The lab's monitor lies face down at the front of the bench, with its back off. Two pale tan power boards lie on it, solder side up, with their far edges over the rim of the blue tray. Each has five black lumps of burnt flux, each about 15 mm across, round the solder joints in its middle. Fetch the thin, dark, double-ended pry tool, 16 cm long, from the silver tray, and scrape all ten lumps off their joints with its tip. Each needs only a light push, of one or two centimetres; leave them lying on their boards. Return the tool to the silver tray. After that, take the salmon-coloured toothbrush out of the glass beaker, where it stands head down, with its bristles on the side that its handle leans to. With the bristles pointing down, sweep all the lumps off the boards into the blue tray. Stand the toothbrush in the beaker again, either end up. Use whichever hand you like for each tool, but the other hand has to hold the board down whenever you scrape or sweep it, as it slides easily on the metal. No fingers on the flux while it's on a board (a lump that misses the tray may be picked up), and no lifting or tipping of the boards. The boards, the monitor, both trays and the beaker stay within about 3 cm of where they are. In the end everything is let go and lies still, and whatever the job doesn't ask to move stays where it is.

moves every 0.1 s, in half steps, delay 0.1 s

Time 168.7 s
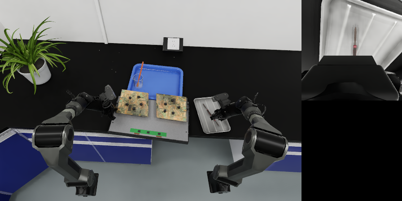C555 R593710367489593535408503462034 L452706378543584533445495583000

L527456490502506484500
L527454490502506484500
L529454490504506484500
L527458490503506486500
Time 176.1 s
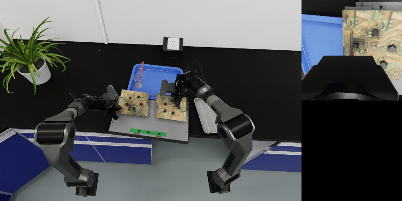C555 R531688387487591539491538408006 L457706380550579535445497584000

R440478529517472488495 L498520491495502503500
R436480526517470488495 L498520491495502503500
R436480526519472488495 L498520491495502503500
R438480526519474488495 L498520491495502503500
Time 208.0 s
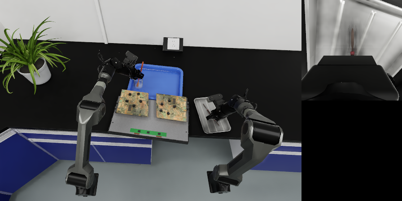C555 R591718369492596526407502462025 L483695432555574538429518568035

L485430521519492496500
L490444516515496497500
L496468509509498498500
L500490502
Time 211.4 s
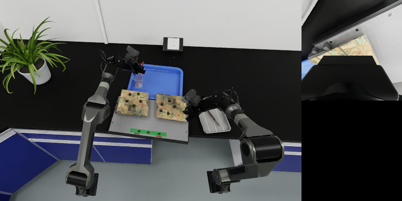C555 R547697366458585531439499421014 L485691441554569548426512566008

R406486498506480518500
R424490498504484517500
R423488502504486517500
R415486502506484518500
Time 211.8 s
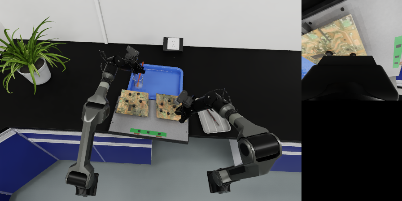C555 R535696364450582529449500414009 L485691441554569548426512566008

R403484502508482518500
R421486502505486515500
R429490504505490515500
R434494503503492515500
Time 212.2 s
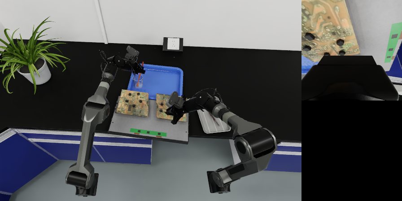C555 R523696364443577527459502409009 L485691441554569548426512566008

R436494503503492515500
R442492503501492515500
R450490504501494515500
R460490505499496512500
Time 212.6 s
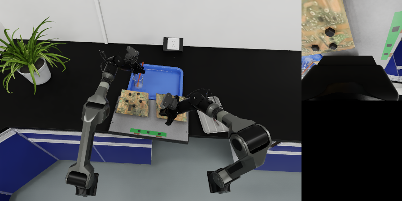C555 R515697363438575525465503406009 L485691441554569548426511566008

R468494505499498512491
R474498504498500510491
R476500505498500510500
R477504501496500509500
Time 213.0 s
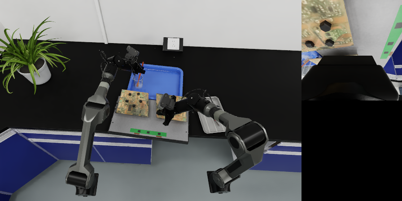C555 R512698364436573525467504406000 L485691441554569548426511566008

R478504499496500509500
R478504499496500509500
R482500498496502509500
R486496497494502509500
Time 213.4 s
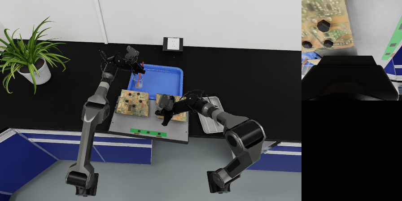C555 R510700365436572525468505405000 L485691441554569548426511566008

R488494497494502509500
R489492495494502507500
R487492495494500507500
R489492495494502507500
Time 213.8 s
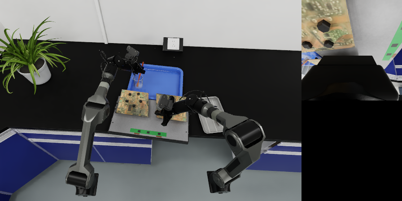C555 R510700365436572526468505406000 L485691441554569548426511566008

R491492496494502507500
R493494496495500505500
R495496495
R495498495
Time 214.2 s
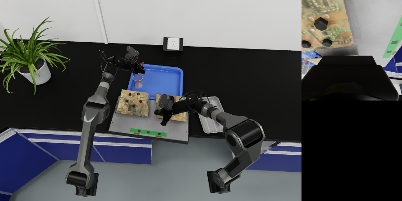C555 R509700365434571525467503406000 L485691441554569548426511566008

R496496499
R498496501
hold
hold
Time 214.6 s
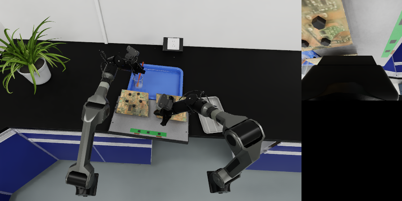C555 R509699364434571525467502406000 L485691441554569548426511566008

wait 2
L500484500502500499493
L500466498507500496493
L501448496512500495493
L501430496516500494493
L499404498520500492493
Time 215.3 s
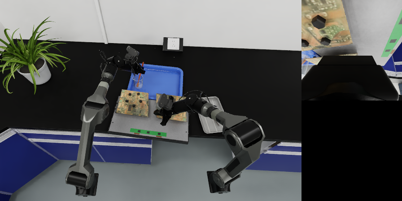C555 R509699364434571525467502406000 L486690440555568548426511567008

L497388495523498491493
L494382490523498491493
L492382490523498491493
L483406494507490489493
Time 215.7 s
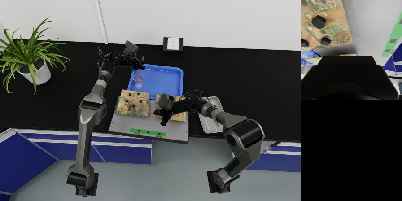C555 R509699364434571525467502406000 L486677439557562554427508568008

L477434494493484488493
L466460494479476485493
L456484496470470487493
L451500497468468486493
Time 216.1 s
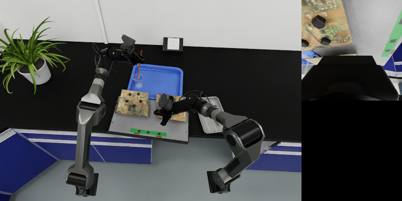C555 R509699364434571525467502406000 L484668437556561555422516561008

L448504494468466486493
L448508492470466487493
L447508487470466487493
L446508485472464487493
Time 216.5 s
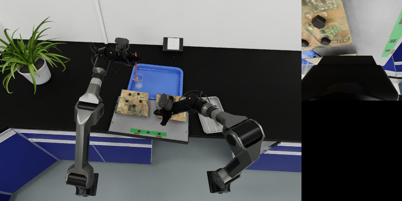C555 R509699364434571525467502406000 L477672435551569552415532541008

L445512483472464487493
L443514480472464489493
L443516482474462490493
L441518480476460490493
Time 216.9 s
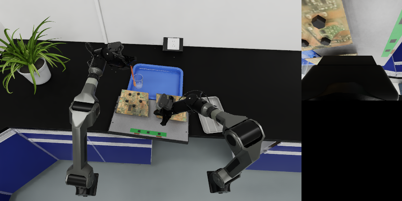C555 R509699364434571525467502406000 L469677429546575548412544517008

L442522478476460490493
L442524476478460491493
L441526474478460491493
L441528470478460491493
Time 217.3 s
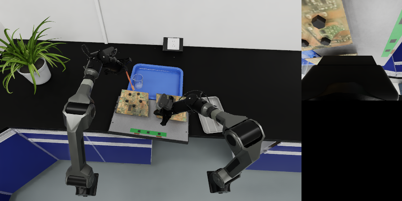C555 R509699364434571525467502406000 L462682423541580544414549490008

L440530465475460492493
L441532461475458492493
L442532457475458494493
L443534456477458494493
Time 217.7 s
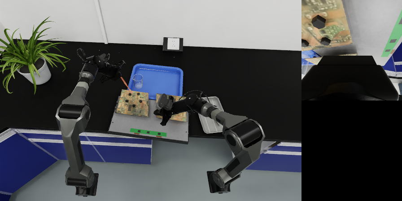C555 R509699364434571525467502406000 L454687414536584540422551464008

L444534452476458496493
L445536448476458496493
L445540446474458496493
L446542444474460496493
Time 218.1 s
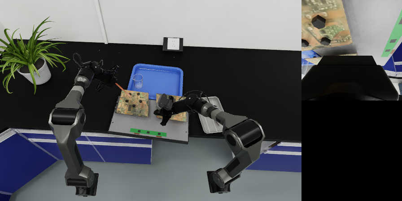C555 R509699364434571525467502406000 L448690404531588537435548441008

L449542447476462498493
L458536459481472502493
L465536465485476503493
L470534470485480503493
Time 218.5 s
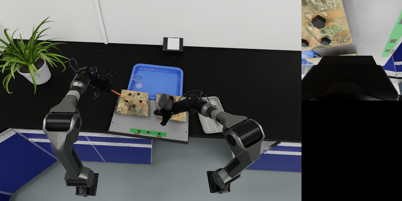C555 R509699364434571525467502406000 L443694395527590534450543425008

L472534471485482503493
L473532475487486503493
L474532479489488504493
L476530482488490505493
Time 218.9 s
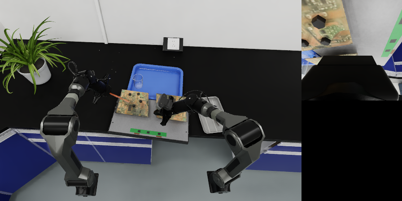C555 R509699364434571525467502406000 L441696390526591532458541419008

L477528486488492505493
L479526485488492505493
L477524482488492505493
L478524480488492505493
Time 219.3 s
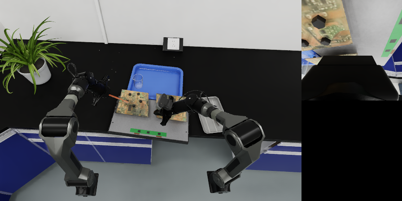C555 R509699364434571525467502406000 L440696388525591532462539416008

L479524487488496505493
L481524491490498506493
L483524494490500506493
L485524492490500506493
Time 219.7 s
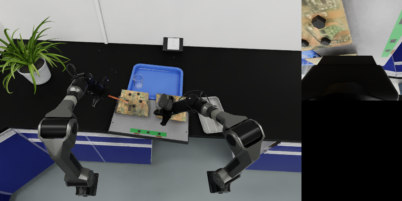C555 R509699364434571525467502406000 L440696387524592532465539415008

L485524492490500506493
L485524492490500506493
L487522493490500506493
L491520494491500504493
L495514495493500503493
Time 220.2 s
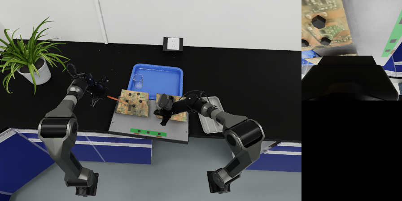C555 R509699364434571525467502406000 L438698386522593530464536414008

L499506498
hold
hold
hold
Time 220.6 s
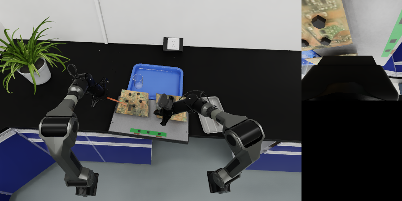C555 R509699364434571525467502406000 L438699386521594528464534413008

R471500508
R442500517
R424500525
R447500524
R453498526504506501500
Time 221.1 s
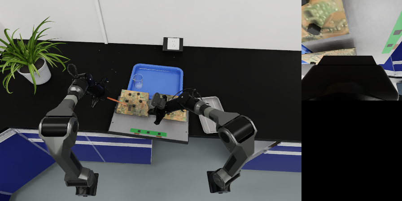C555 R499700366433571522469500405000 L437699386521594528464534413008

R450496529504506501500
R463508526504504501500
R481522518506504501500
R497528514506504499500
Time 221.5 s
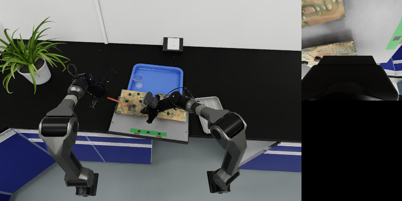C555 R492702367433571520470499405000 L437699386521594528464534413008

R501526513506506501500
R502524511506504501500 L505498512
R502522509506504501500 L510496525
R504516507 L508524520
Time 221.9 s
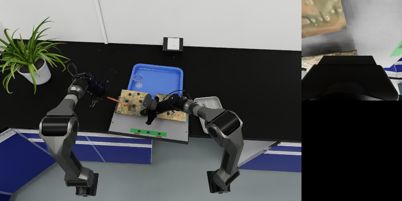C555 R491706369432570522469500405000 L437699387521594528464534413008

R507516504 L508550510
R510516502 L508542508
R510516502 L510524511
R510516500 L517504523
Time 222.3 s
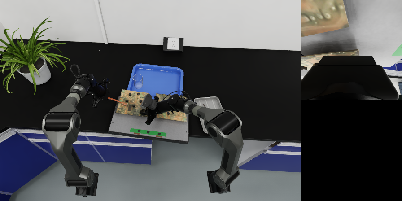C555 R490706369431569523469501405000 L437704389521594527465533412008

R510516500 L520498536
R510514500 L525494551
R510514500 L527492558
R508514500 L529490560502502499493
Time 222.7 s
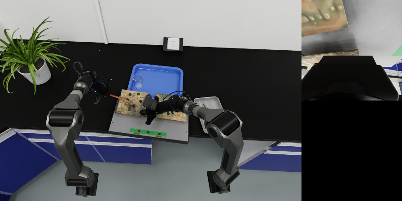C555 R490706369432569524468501405000 L440704396521594528465534413008

R508514500 L529486560
R508514500 L529482560
R508512500 L529480560
R508514500 L527478552
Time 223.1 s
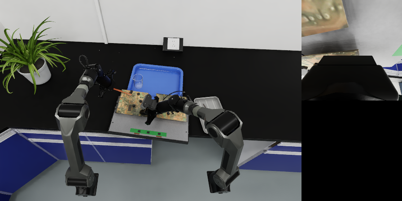C555 R490706369432569524468501405000 L443705407522594528465534413008

R508514500 L524478545
R508514500 L519458525
R508514500 L514438511506502499493
R508512500 L511446470504502499493
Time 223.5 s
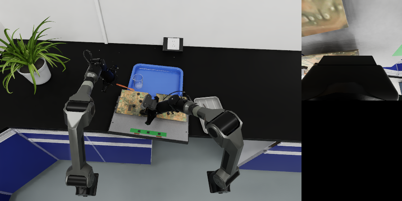C555 R490706369432569524468501405000 L446704414522594527465533412008

R508514500 L510462439504500501493
R508514500 L511476429
R508514500 L511480429506498499493
R508514500 L511482427509496498493
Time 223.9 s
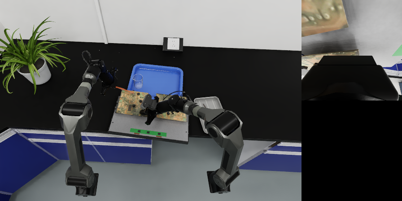C555 R490706369432569524468501405000 L447701403521595524465530411008

R508514500 L510482431508496500493
R508514500 L511486429508498500493
R508514500 L512488425508498500493
R508512500 L508492430508498500493
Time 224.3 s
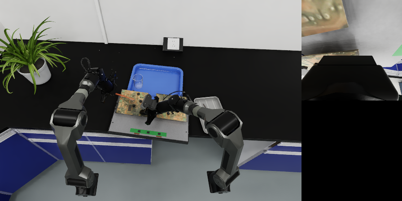C555 R490706369432569524468501405000 L447700392521595525467531411008

R508512500 L509494436506498499493
R508514500 L508496440506498499493
R508514500 L507522463506498499493
R508514500 L504548484
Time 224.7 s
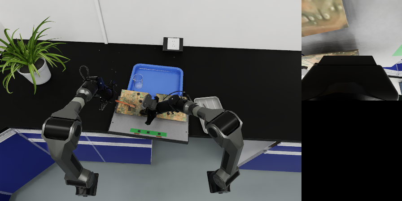C555 R490706369432569524468501405000 L448700381521594527469532411008

R508514500 L503540503
R508514500 L506520510
R508514500 L513506524
R508514500 L516500537
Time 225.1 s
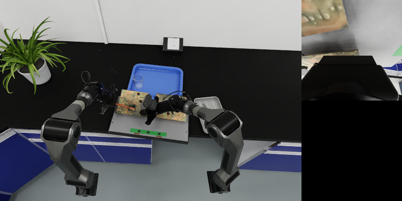C555 R490706369432569524468501405000 L448705380520594528470533411008

R508514500 L520498552
R508514500 L523496559
R508514500 L524492563
R508514500 L524490563
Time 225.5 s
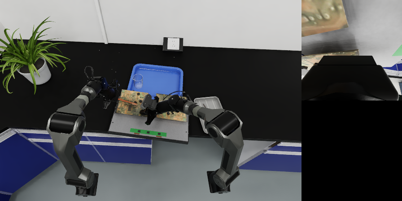C555 R490706369432569524468501405000 L451705389521593529470534411008

R508514500 L524488563
R508514500 L524486563
R508514500 L524484563
R508512500 L524482561
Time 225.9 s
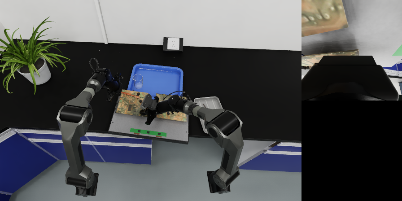C555 R490706369432569524468501405000 L454705401521594528470534411007

R508514500 L522480553
R508514500 L520478546
R508514500 L514458528
R508514500 L509438513
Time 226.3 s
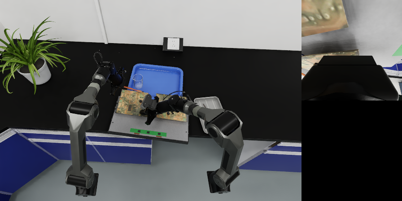C555 R490706369432569524468501405000 L457705410520594527470533410007

R508512500 L507446471506504499493
R508512500 L507464438506506499493
R508514500 L507478436506506499493
R508514500 L509480434508508500493
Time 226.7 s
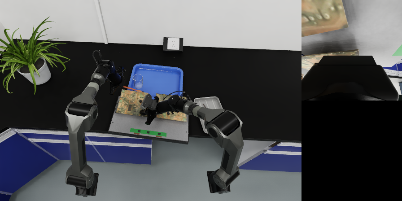C555 R490706369432569524468501405000 L457701405520595525469531410007

R508514500 L511478429508508500493
R508514500 L511480437509508498493
R508514500 L513482446509508498493
R508514500 L512486449509508498493
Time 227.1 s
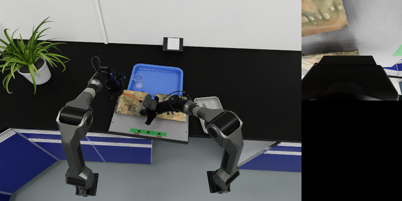C555 R490706369432569524468501405000 L457700393520595525466531411007

R508514500 L512512466509506498493
R508512500 L510540484507504497493
R508514500 L510532502507502497493
R508514500 L512512509507502497493
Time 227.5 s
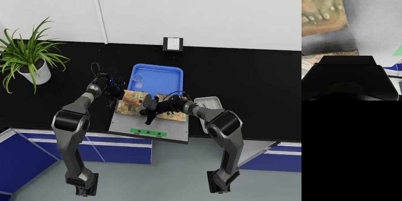C555 R490706369432569524468501405000 L457704388521594526465532412007

R508514500 L516496526506502499493
R508514500 L521492540
R508514500 L529488560
R508514500 L531484569
